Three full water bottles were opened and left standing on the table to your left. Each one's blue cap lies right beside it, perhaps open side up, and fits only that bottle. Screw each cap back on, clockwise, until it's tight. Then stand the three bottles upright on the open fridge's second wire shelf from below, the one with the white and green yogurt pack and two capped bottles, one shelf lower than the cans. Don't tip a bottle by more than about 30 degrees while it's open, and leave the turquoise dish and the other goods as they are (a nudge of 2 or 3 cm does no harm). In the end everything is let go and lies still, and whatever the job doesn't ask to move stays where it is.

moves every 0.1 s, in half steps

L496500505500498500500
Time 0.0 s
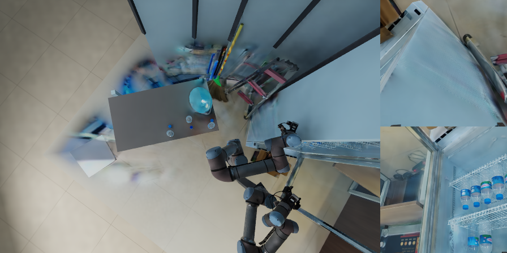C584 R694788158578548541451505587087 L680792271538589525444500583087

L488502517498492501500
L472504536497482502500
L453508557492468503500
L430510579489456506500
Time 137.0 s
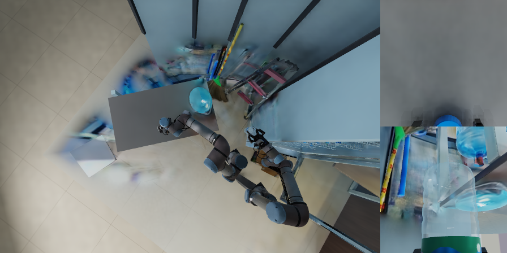C584 R620811276447536577418500443053 L446867286500600500491500400050

hold
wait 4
L502504499
L502504499
L502506499500500500460
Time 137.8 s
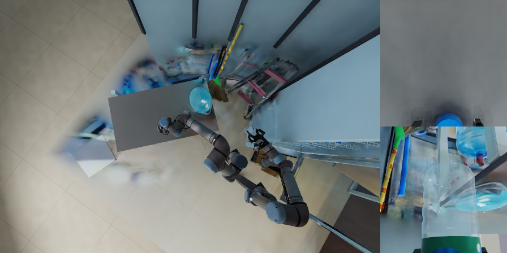C584 R620811276447536577418500443053 L446867286500600500491500400050

L502506499500500500460
L502506499500500500460
L502504499
L502502499500500500461
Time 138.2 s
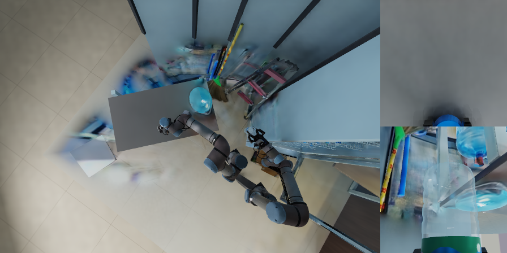C584 R620811276447536577418500443053 L446867286500600500491500400030

L502502499500500500470
L502478499500500500470
L502456499500500500470
L522414496
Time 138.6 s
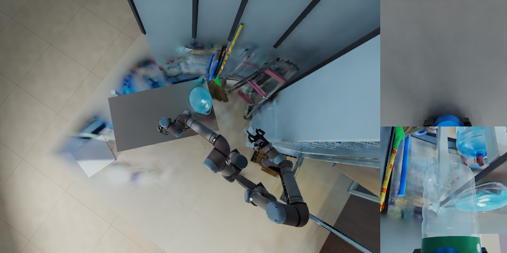C584 R620811276447536577418500443053 L446866286500600500490500400030

L540372497
L559344498
L574328498
L560364499
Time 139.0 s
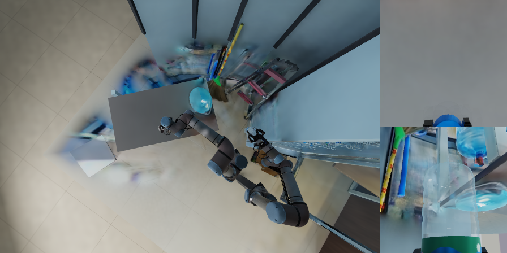C584 R620811276447536577418500443053 L452850285500600500490500400030

L564360499
L569356498
L576340497
L562370498
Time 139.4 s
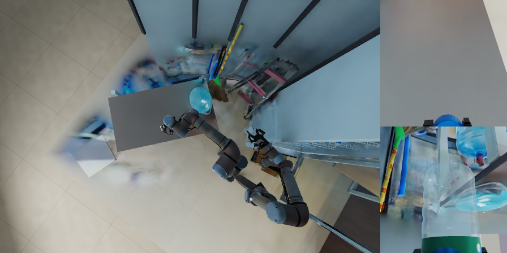C584 R620811276447536577418500443053 L460834285500600500490500400030

L566364497
L569358498
L576342497
L562370498
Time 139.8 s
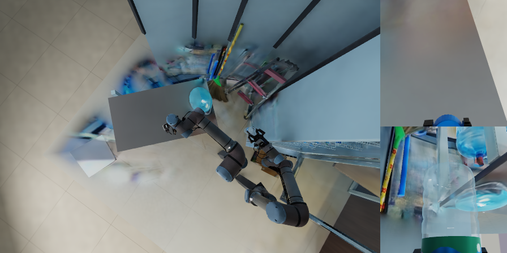C584 R620811276447536577418500443053 L468818284500600500490500400030

L544406499
L527442499
L514468499
L507480500
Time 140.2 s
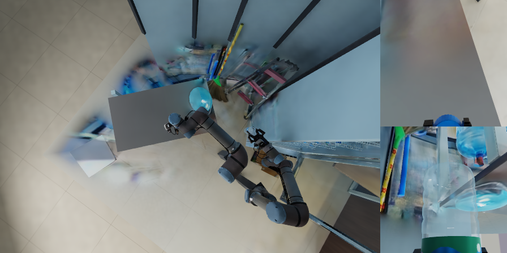C584 R620811276447536577418500443053 L472810284500600500490500400030

L504486502
L501490502
L501494502
hold
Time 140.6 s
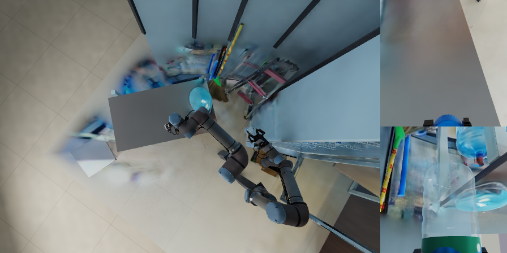C584 R620811276447536577418500443053 L473808284500600500491500400030

hold
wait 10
L506500505
L528492524499506498490
L565482549499514498490
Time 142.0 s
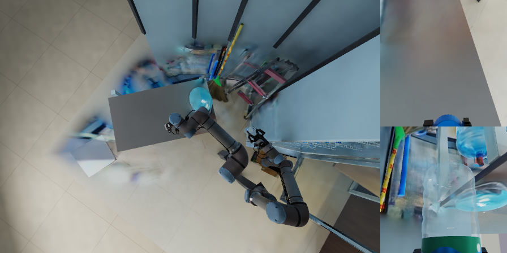C584 R620811276447536577418500443053 L474809285500600500490500401030

L610468577500526500490
L659452602500536500490
L707442619500548500490
L674452596500540500490
